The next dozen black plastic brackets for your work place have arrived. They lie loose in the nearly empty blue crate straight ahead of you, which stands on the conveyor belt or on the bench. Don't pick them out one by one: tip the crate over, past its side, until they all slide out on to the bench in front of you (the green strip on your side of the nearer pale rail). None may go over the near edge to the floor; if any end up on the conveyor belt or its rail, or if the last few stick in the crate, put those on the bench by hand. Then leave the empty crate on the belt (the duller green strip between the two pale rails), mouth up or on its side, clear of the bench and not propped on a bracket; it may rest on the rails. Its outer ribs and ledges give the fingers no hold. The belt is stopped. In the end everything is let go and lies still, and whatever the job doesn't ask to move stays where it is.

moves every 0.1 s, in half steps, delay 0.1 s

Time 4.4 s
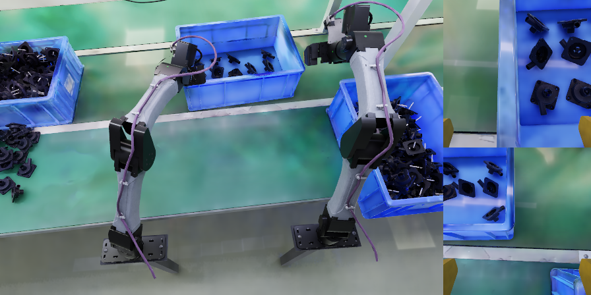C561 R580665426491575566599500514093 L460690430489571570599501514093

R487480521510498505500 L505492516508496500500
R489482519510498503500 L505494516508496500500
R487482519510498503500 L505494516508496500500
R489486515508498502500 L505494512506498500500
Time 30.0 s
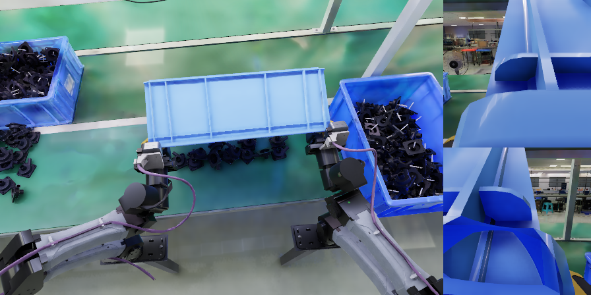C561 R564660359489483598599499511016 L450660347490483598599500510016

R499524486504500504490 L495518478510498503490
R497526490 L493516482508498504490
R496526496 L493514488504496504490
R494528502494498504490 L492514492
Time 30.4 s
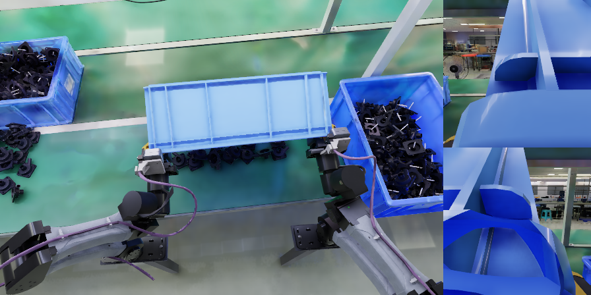C561 R564660357489477597599498510016 L451660344490478597599500510016

R496532504492498504490 L492516496
R496534506490498503490 L494520498
R496536506490498501490 L494520498
R496534506490498501490 L494518498
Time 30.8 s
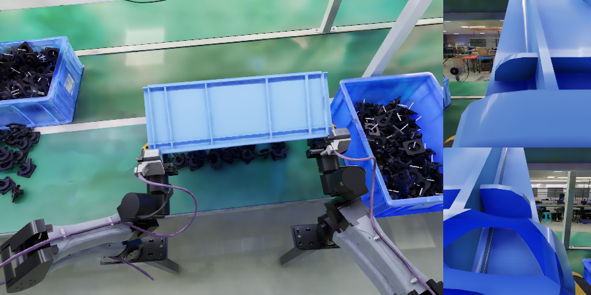C561 R564659357489476596599499511016 L451660344490477597599500510016

R496528506490498503490 L494514498
R498522504492498502490 L494508500
R498518504492500502490 L496506500
R498518504492500502490 L496506500
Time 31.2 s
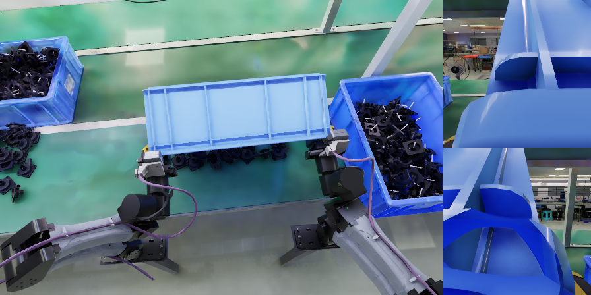C561 R564661357489476597599499511016 L450662343490478597599500511016

R497510520486500501490 L495500516492500504490
R496504536478500501490 L494492534484500501490
R493478558474498501490 L491472558478500501490
R492454574470498500490 L492456576474500501490
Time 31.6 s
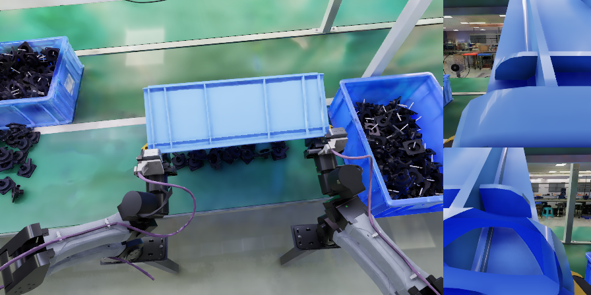C561 R563661359489480597599499511016 L449661345490480598599501511016

R491454584472498498490 L493458586474502499490
R491468586472498498490 L493472588472502498490
R491490582472498498490 L495486584474502499490
R491494582472500498490 L495490584474502499490
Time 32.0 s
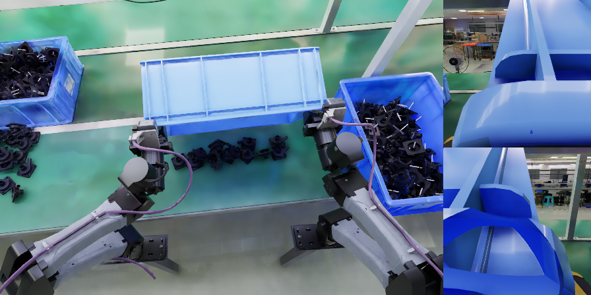C561 R561654372489491599599499511016 L448653358489490599599501511016

R489488584476498499490 L491486586476502499490
R489482584478498499490 L491482584480502499490
R489480586480498499490 L491480584482500499490
R489480586482498499490 L489482584482500499490
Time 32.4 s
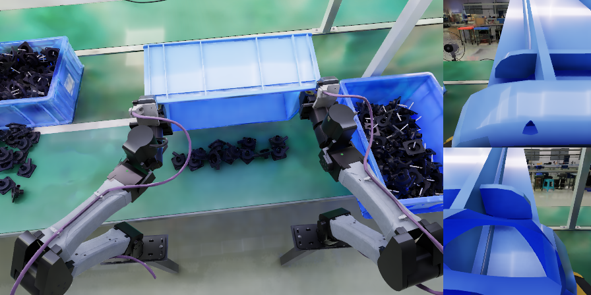C561 R560654386489503599599500511016 L447653373490502599599501510016

R489480584484498501490 L489480582484500499490
R489482586484498501490 L489482584484500499490
R489482588484498501490 L489484584484500499490
R489480586486498501490 L489482582486500499490
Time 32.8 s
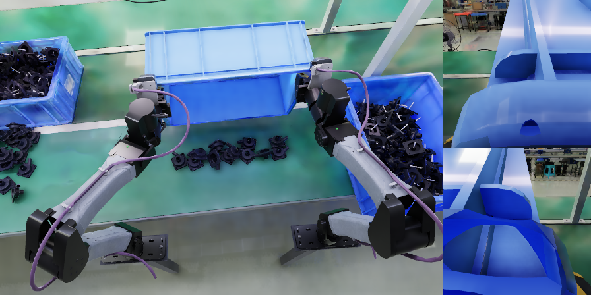C561 R558654399490513599599500511016 L445653386490512599599501510016

R489482586486498501490 L489486584486500499490
R489486586486498501490 L489488584486500499490
R489486586486498501490 L489490582486500497490
R489492586486498501490 L489494582486500497490
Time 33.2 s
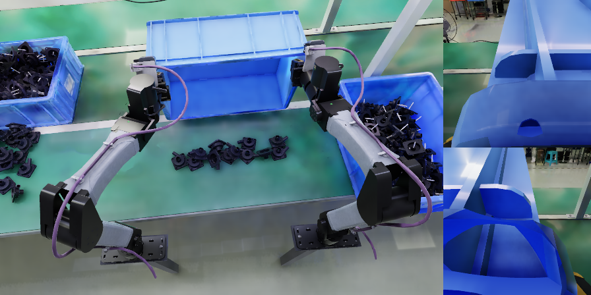C561 R557655413490522597599500511016 L443654400490521597599500510016

R489496586486498501490 L489498584486500499490
R489498584486498501490 L491500582486500499490
R489506584486498501490 L492508580486500497490
R489512582484498501490 L490514578484500497490
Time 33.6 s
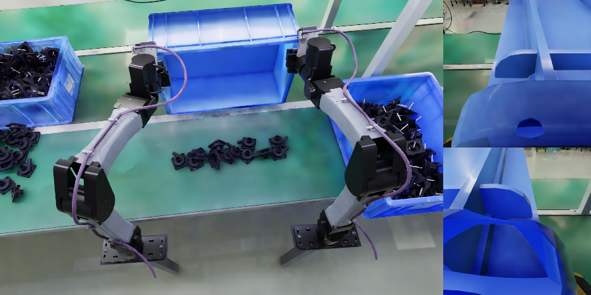C561 R555657425490530595599499511016 L442656413490529595599500510016

R490514578486498501490 L492516574486500497490
R492522566486498501490 L493524562486500499490
R495524550488498501490 L495526548488500499490
R496522538490500501490 L496524536490500499490
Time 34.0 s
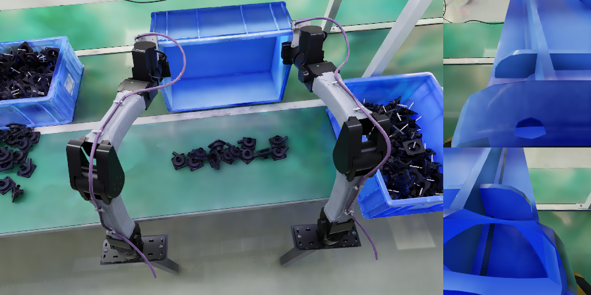C561 R554664439490539592599499511016 L440663426490538592599500511016

R496516532492500502490 L498516530494500500490
R496506530 L497508526496500500490
R499498526 L499498524
R499500520498500502490 L501502520
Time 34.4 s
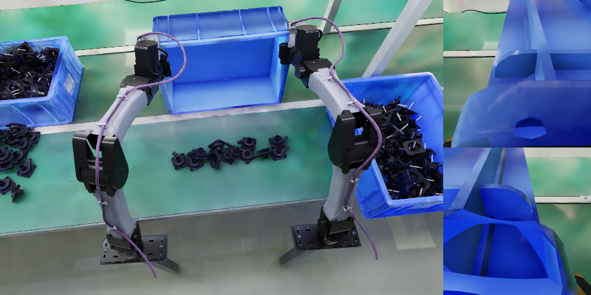C561 R553669443490543590599499511016 L439668430490542590599500511016

R499506518 L501508516498500500490
R499510516 L499514514
R499516516496500502490 L501520514496500498490
R499520516 L501524516
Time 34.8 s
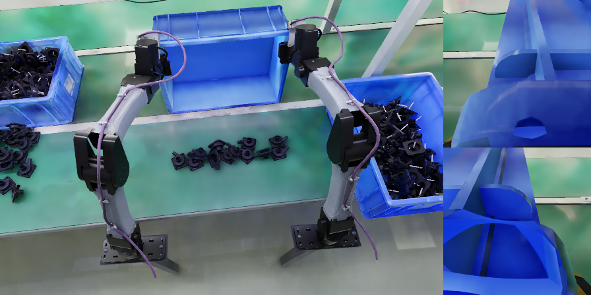C561 R553669444490543590599500511016 L439668431490542590599500511016

R499520516 L501524516
R499518514 L501524514
R501518512494500502490 L501524512494500498490
R501516512494500502490 L501524510494500498490
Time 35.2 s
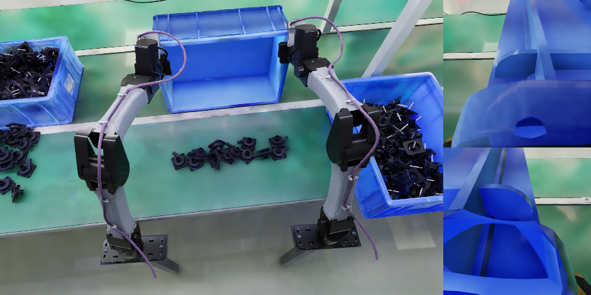C561 R553669445490543590599500511016 L439668431490541591599501511016

R501516512494500502490 L501524510494500498490
R501516510494500502490 L501522510494500498490
R502516506494500502490 L502522506494500498490
R502516500494500502490 L502522502492500498490
R502516498492500502490 L502522498492500498490
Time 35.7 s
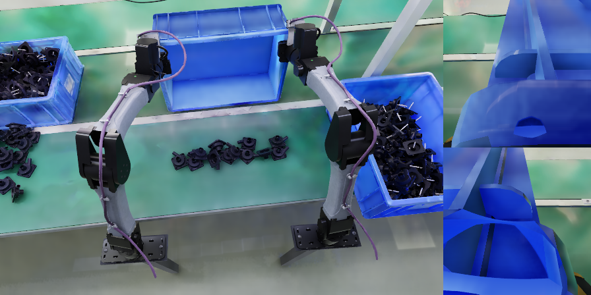C561 R553670446490542590599500511016 L439668433490541591599501511016

R502514496492500502490 L502520498492500498490
R500514496494500502490 L502520496492500498490
R500514494494500502490 L502520496492500498490
R500516494494500502490 L500520496492500498490
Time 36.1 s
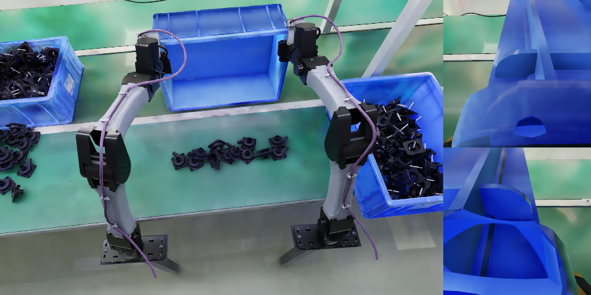C561 R553670447490542590599500511016 L439668433490541591599501511016

R500514494494500500490 L500520494494500500490
R500514494494500500490 L500520494494500500490
R500514494494500500490 L500520496494500500490
R500514494494500500490 L500520496494500500490
R500514494494500500490 L500518496494500500490
R500514494494500500490 L500518496494500500490
R500514494494500500490 L500518496494500500490
R500514494 L500518496494500500490
R500514494 L500518496494500500490
R500512494 L500518496494500500490
R500512494 L500518496494500500490
R500514494 L500518496494500500490
R500512492494500500540 L500518494494500500540
R503510490494500500540 L501516490494500500540
R505500476496500500540 L501504474496500500540
R508482464502502500517 L504476462502500498517
R515468443504502500511 L502464436502500498511
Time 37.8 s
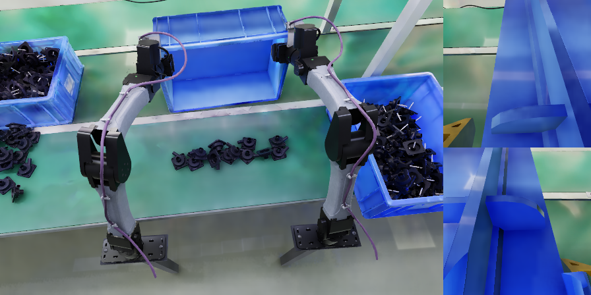C561 R552672444488547588599500513063 L439672432490544589599501511063

R522450429508504500500 L503454414
R522432435514504501500 L505444414
R526418437518506501500 L501416418512500499500
R532422438518506501500 L503390418520500497500
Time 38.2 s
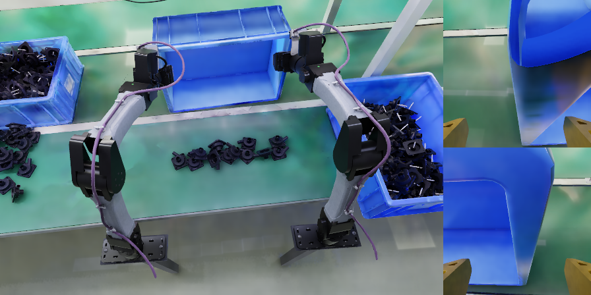C561 R554671433488551585599501513070 L437676422489552585599503511070

R531438444514504501500 L504384424524500495500
R535430442512504501500 L500366422526500495500
R537416440512504501500 L497360420524500497500
R529404450512504499500 L496356432520500497500
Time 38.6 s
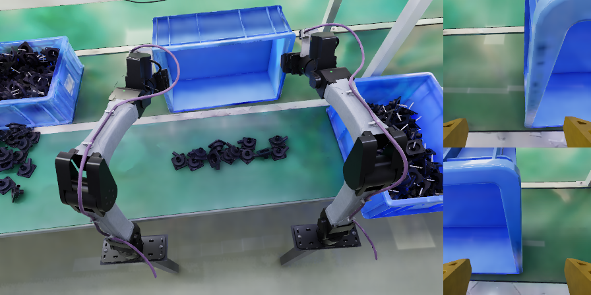C561 R559663423488549586599502513070 L436668411489551585599502511070

R522400461512502499500 L499356444520500497500
R511424483510502499500 L504378466520500497500
R508442496512502499500 L505398478520500497500
R506460500512504497500 L505414480520500497500
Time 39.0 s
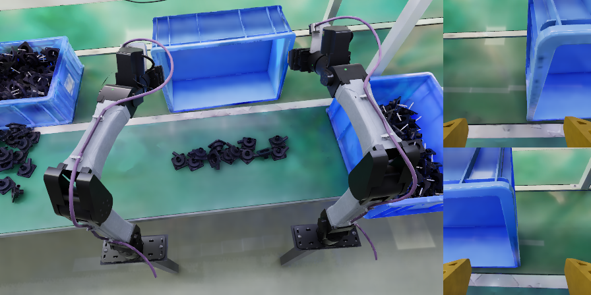C561 R561653417488549586599502513070 L435659405489552585599503511070

R508462502512504497500 L507414484522500497500
R508458506516504497500 L507410486526500497500
R508454506518504497500 L507406488528500496500
R506454508518504499500 L507412490526500495500
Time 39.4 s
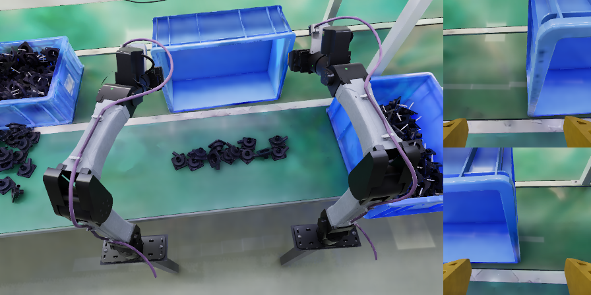C561 R561654416488551585599502513070 L435659404489553584599503511070

R506456508518502499500 L504426494524498497500
R504460508516502501500 L502456502516498499500
R504472508512504501500 L500488506508498500500
R504484506506504500500 L500506508
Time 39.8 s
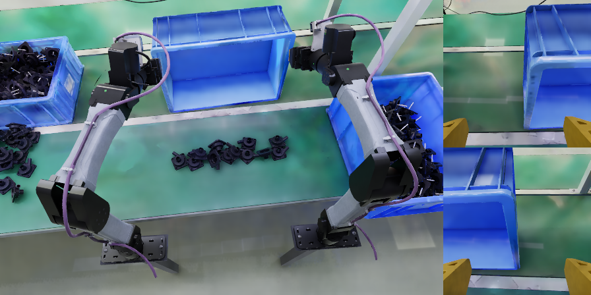C561 R561650416488546588599501513070 L436647402490544589599500511070

R504496504 L500510506
R502504502 L500514504
R500508500 L500516504
R500508500 L500518504
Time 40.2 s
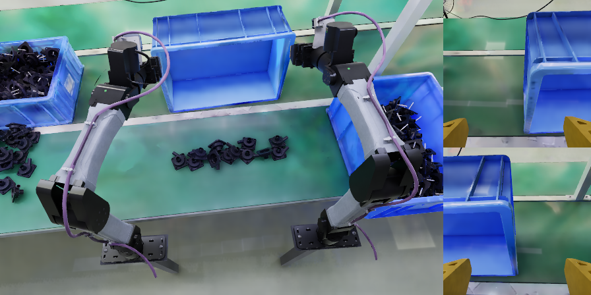C561 R562648417489543589599501512070 L436646403490542590599500511070

R498508500 L500518502
R498508500 L500518502
R498508500 L500518502
R498508500 L500514502
R498508500 L500512502
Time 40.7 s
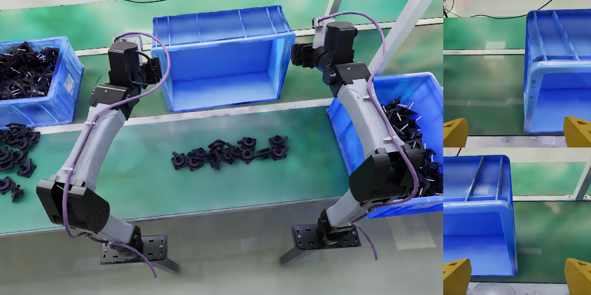C561 R562648417489543589599501512070 L436647403490542590599500511070

R498508500 L500508502
R500508500 L500508502
R500508500 L500506502
R500508500
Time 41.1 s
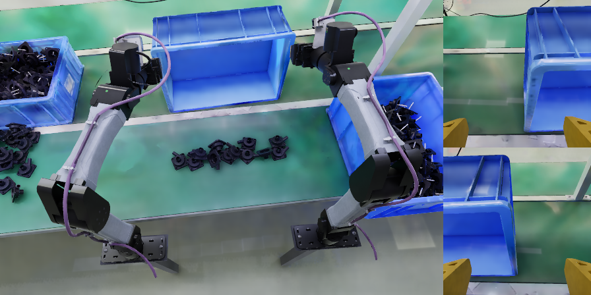C561 R562648417489543589599501512070 L436648403490543590599500511070

R498508500
R498508500
R500508500
R500508500
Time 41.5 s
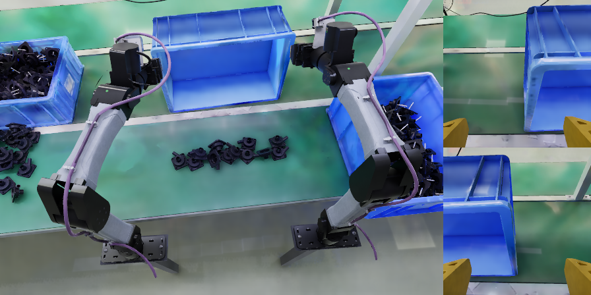C561 R562648417489543589599501512070 L436648403490543590599501511070

R500508500
R498506500
R500506500
R500506500
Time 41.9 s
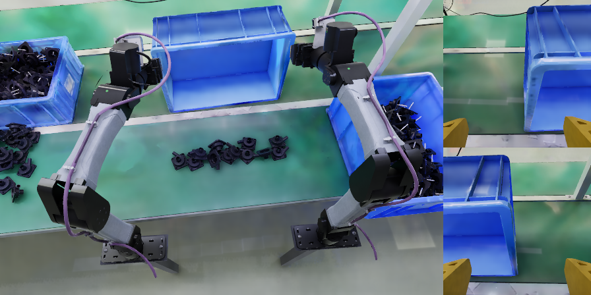C561 R562648417489543589599501512070 L436648403490543590599501511070

R500506500
R500506500
R500506500
R500506500
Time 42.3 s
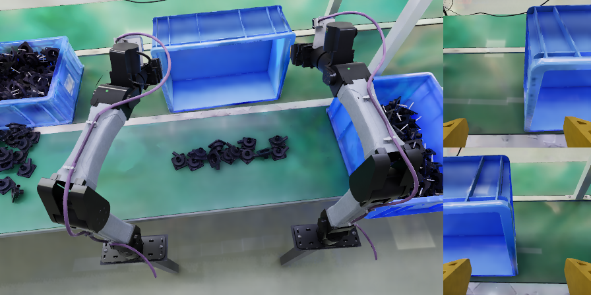C561 R562648417489543589599501512070 L436648403490543590599501511070

R498506500
done
